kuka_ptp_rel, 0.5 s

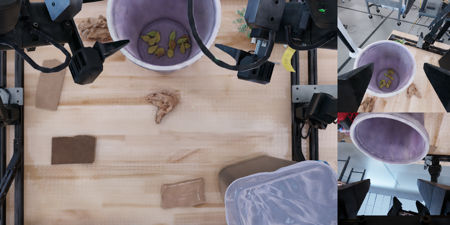R joints -24 89 122 -76 -1 -16, 148 -129 410, 29 67 -68, -96 21 -19, 79. L joints 21 95 122 -63 1 -3, 147 62 419, 27 -77 -57, -93 -36 5, 79. Camera -12 -25 856, 2 -1 -100, -1 -100 1

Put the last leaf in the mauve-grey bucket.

R: PTP_REL {A1 3.35, A2 -4.24, A3 1.62, A4 -3.14, A5 0.81, A6 5.49}
R: GRIP(79.8)
L: PTP_REL {A1 -2.53, A2 -3.83, A3 1.74, A4 -3.53, A5 0.17, A6 1.93}
L: GRIP(79.8)
